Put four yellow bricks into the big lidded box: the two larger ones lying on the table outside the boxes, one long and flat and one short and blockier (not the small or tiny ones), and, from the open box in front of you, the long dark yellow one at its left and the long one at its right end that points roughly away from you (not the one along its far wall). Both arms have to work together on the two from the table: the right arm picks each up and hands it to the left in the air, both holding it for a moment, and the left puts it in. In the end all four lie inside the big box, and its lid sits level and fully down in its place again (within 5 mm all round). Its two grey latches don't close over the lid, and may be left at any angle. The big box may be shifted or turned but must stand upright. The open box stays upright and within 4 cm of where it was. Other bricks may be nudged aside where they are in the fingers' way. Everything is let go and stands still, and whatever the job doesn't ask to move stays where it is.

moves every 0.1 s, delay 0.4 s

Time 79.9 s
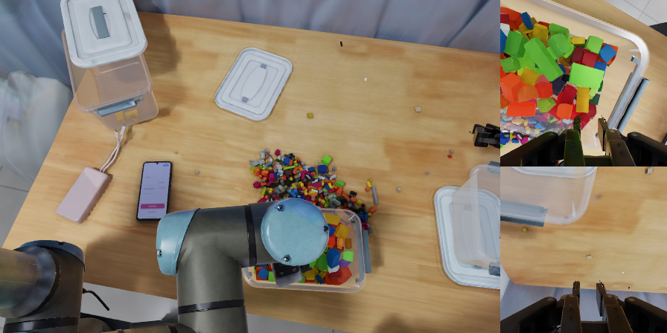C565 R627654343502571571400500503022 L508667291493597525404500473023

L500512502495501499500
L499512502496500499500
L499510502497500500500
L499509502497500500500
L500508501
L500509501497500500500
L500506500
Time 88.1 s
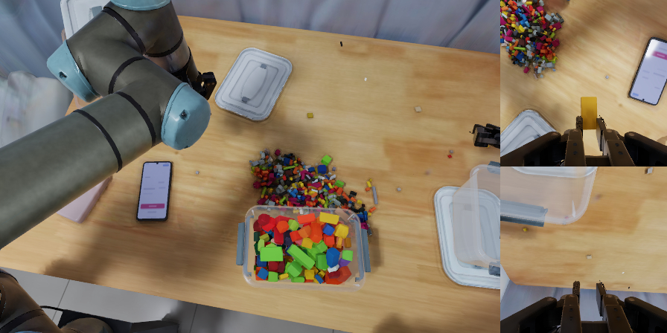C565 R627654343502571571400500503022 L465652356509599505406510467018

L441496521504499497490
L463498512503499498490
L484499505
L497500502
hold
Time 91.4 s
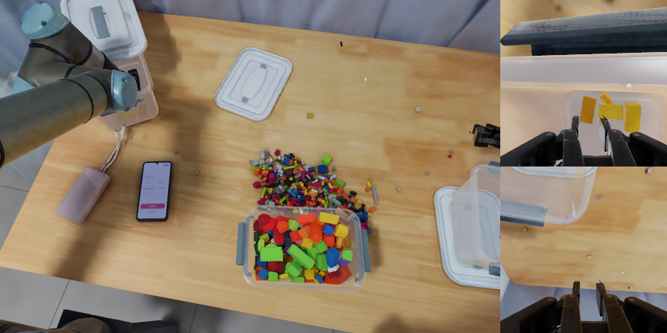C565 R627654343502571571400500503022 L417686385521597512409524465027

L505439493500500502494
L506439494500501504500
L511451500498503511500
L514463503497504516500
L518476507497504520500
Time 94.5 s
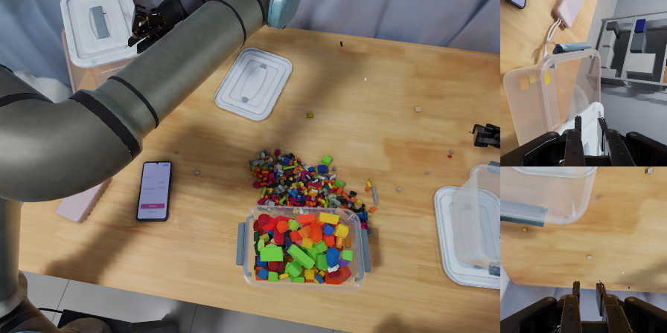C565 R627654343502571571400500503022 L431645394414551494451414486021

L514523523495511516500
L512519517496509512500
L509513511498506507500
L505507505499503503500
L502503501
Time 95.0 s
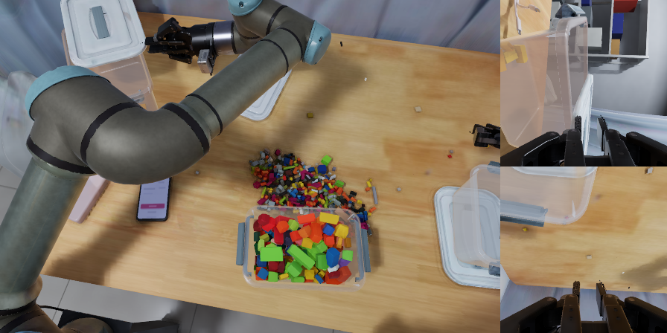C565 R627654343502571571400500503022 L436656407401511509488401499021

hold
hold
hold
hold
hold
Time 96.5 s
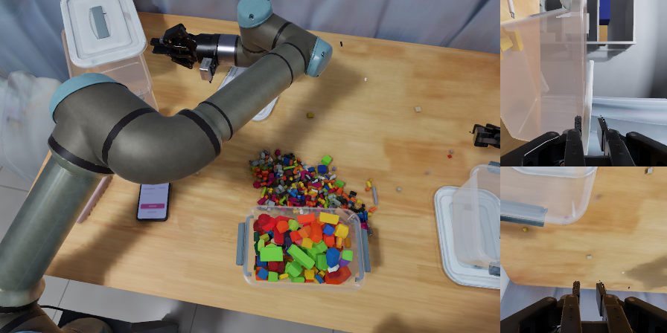C565 R627654343502571571400500503022 L436659410401505515495400501021

L489500501
L493500501
L497500500
L499500500500500500478
L499500500500500500478
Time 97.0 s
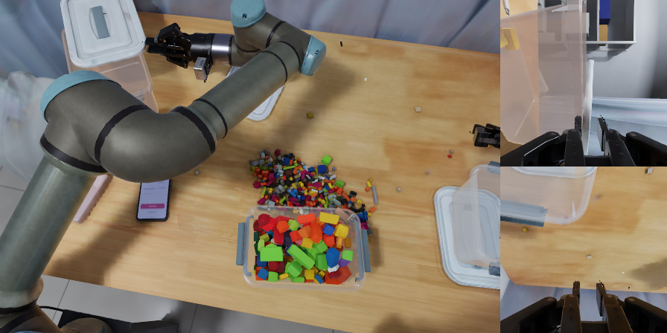C565 R627654343502571571400500503022 L431659410401505515495400501021

L499492500500500500479
L499485500500500500488
L499479500500500500488
L499479500500500500488
L499487500
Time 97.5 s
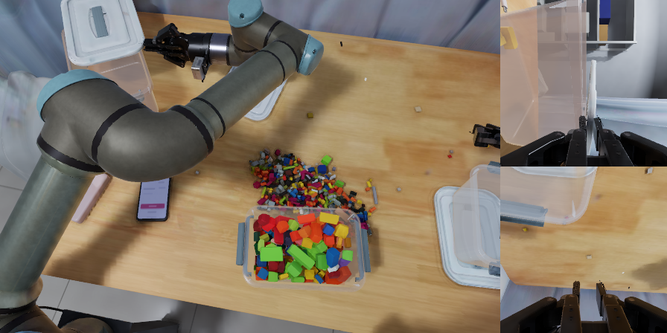C565 R627654343502571571400500503022 L431659410401505515495400501011

L499494500
hold
hold
L501501497
L507502487
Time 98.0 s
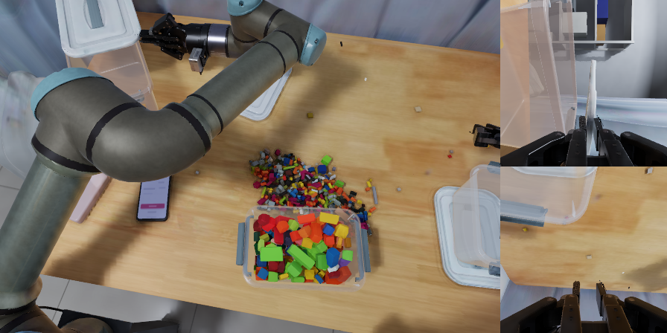C565 R627654343502571571400500503022 L431652410401505515495400501011

L513505472
L518507458
L518508449
L515508445
L511508447
L506507455
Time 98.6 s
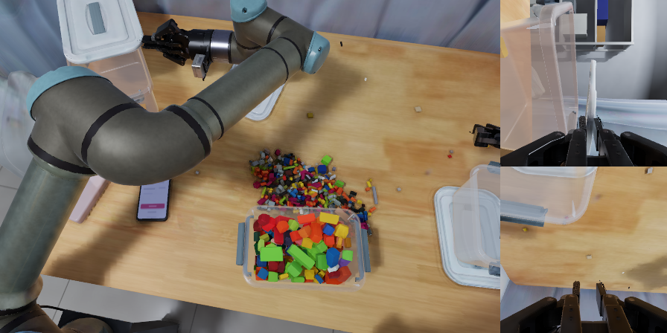C565 R627654343502571571400500503022 L433653404401505515495400501011

L503505470
L501503486
L500501496
hold
hold
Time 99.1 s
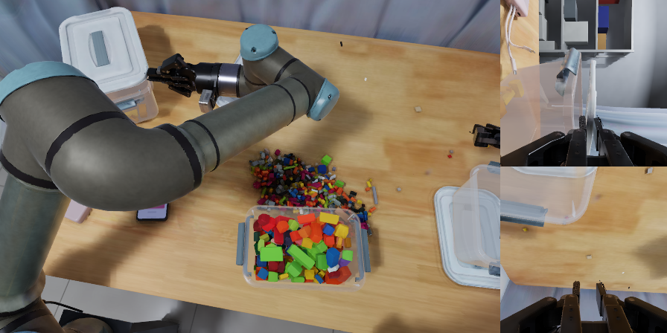C565 R627654343502571571400500503022 L438657381401505515495400501011

hold
L501501499501499500490
L502502499502499501490
L503502500503499501490
L502503500
L502503500502499500490
L502504499502499501490
L502504500503499501490
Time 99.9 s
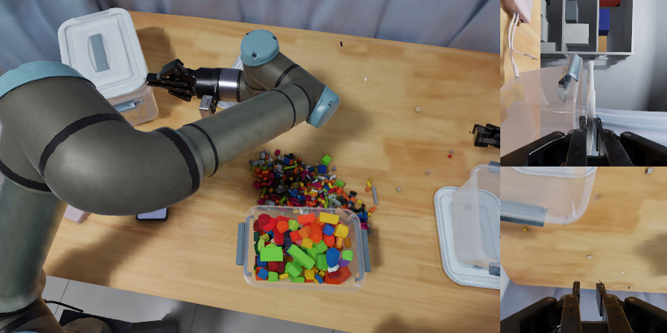C565 R627654343502571571400500503022 L438657379401504514495400499011

L502503500
L501502500
hold
hold
hold
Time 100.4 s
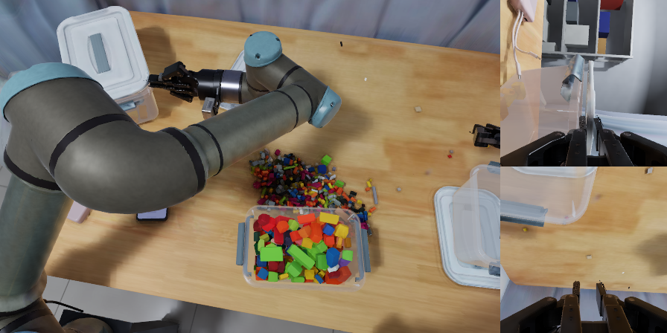C565 R627654343502571571400500503022 L439658379401504513496400495011

hold
L500502500
L500503500
L500503500
L500504500
L500503500
L500504500
L500502500
L500503500
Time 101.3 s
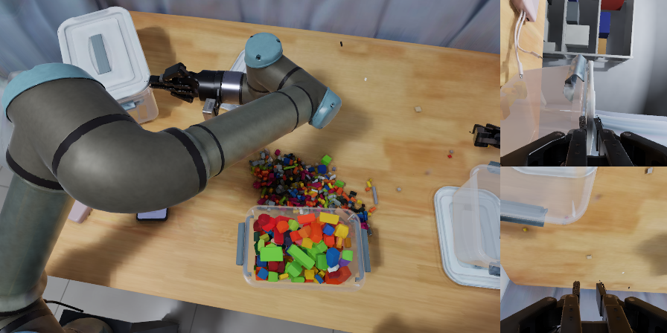C565 R627654343502571571400500503022 L439659379401503513496400495011

L500503500
L500504500
L500503500
L500503500
L500504500
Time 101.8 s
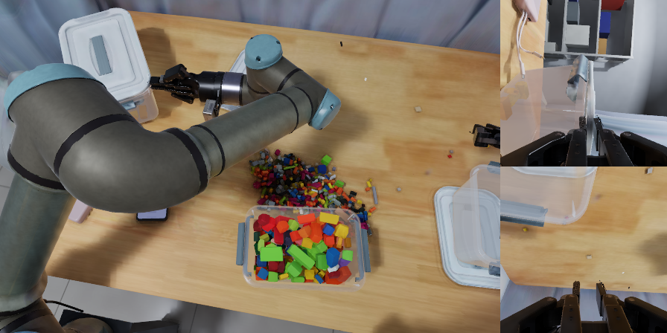C565 R627654343502571571400500503022 L439660379401503513496400495011

L500504500
L500500500
L500500500
hold
hold
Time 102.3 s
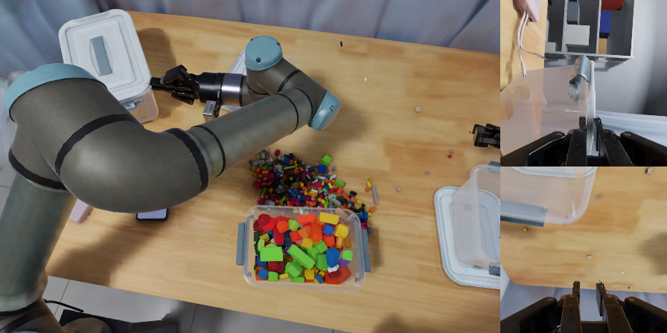C565 R627654343502571571400500503022 L439661379401503513496400495011

hold
L500496500
L500492500
L500492499
L500494498
L500497498
L500498497
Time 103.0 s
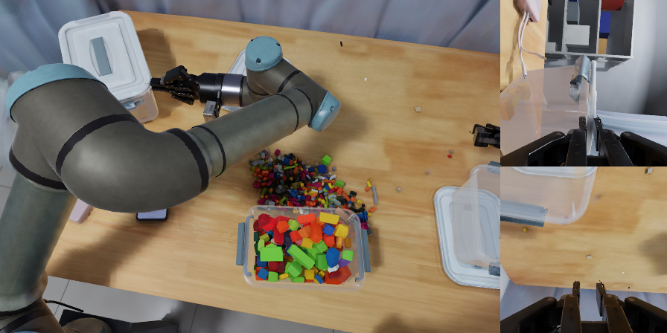C565 R627654343502571571400500503022 L439660379401503513496400495011

L500498498500501500490
L500498497
L500498499
hold
hold
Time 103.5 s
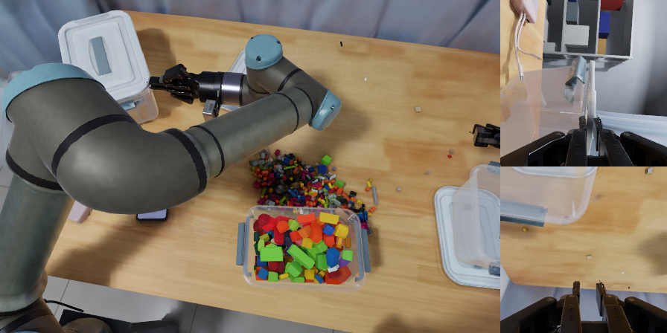C565 R627654343502571571400500503022 L439659378401503513496400495011

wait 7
L500501500
L500502500
L500503500
L500504500
L500505500
L500505500
L500505500
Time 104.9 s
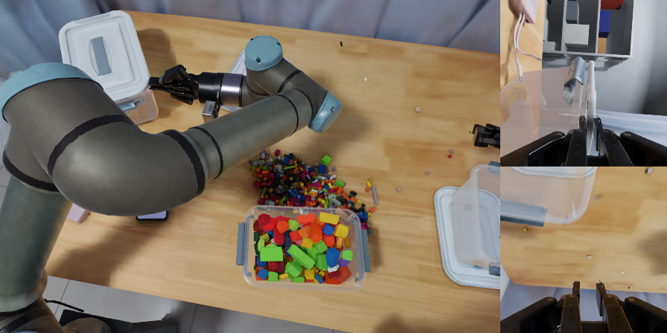C565 R627654343502571571400500503022 L439658378401503514496400495011

L500505500
L500505500
L500505500
L499505499
L499506499
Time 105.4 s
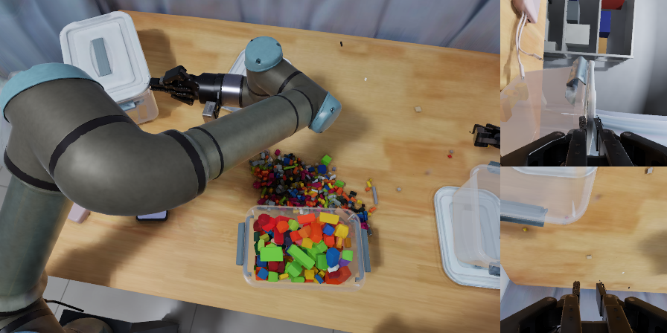C565 R627654343502571571400500503022 L439659378401504514496400495011

L500505499
L500503500
L500502500
L500502500
L500502500
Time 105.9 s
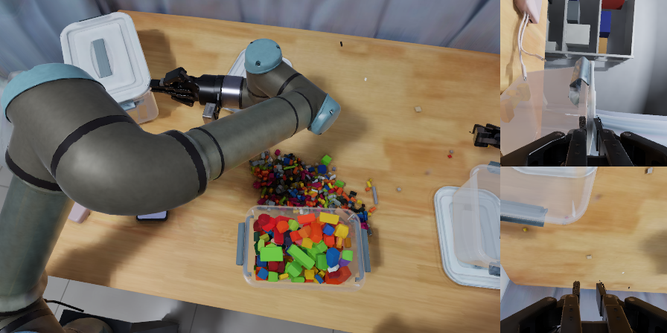C565 R627654343502571571400500503022 L439661378401503514496400495011

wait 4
L500500500500501500514
L500500500500501500512
L505500499500500500512
L510499499
L514498498
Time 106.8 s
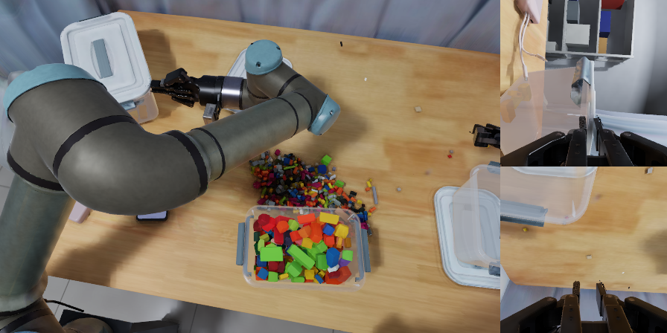C565 R627654343502571571400500503022 L439661378401503514496400495011

L514498498
L514488498500500497500
L513480498499500494500
L515467498499500490500
L517460497499500488500
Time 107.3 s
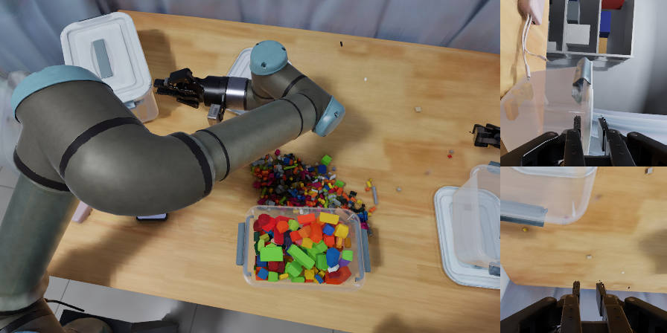C565 R627654343502571571400500503022 L443661377401503514496400495023

L516463498500500489500
L513470498499500492500
L507484499500500496500
L503491499
L500498499
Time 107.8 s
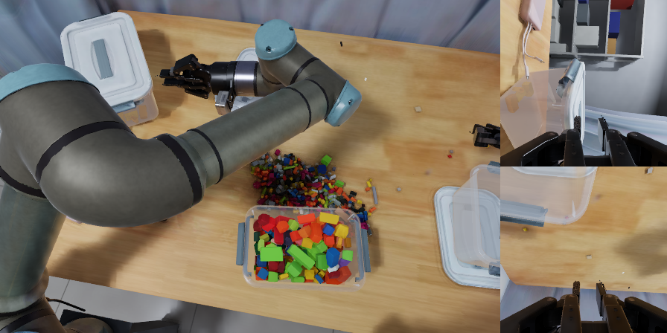C565 R627654343502571571400500503022 L449650377402515514484401497023

hold
hold
hold
hold
hold
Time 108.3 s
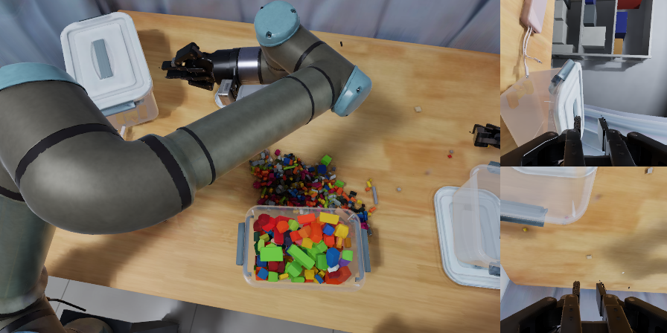C565 R627654343502571571400500503022 L452645376403520514479402497023

hold
hold
hold
hold
hold
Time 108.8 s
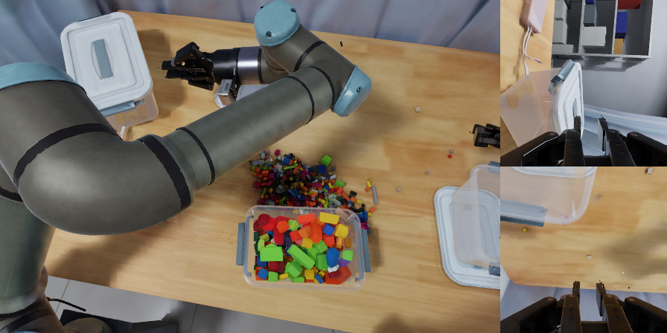C565 R627654343502571571400500503022 L452644376403520514479402497023

hold
hold
hold
hold
hold
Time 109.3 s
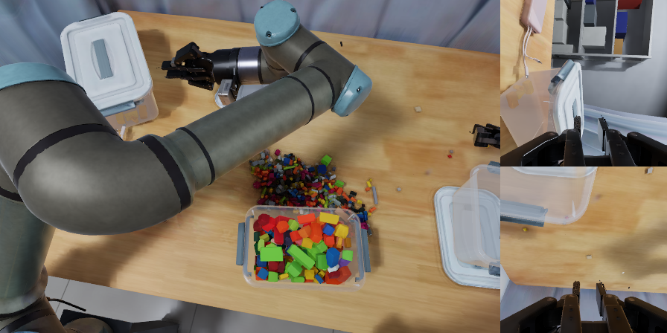C565 R627654343502571571400500503022 L452644376403520514479402497023

done
